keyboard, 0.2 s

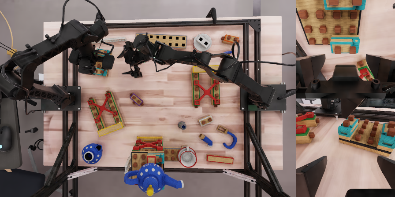R -172 807 164, -87 42 -24, -26 1 97, 79. L -281 762 146, -5 94 -35, 99 0 -17, 75. Camera 850, -5 100 0, 100 5 0

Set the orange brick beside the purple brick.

R> d1 r1 w3 L> r1
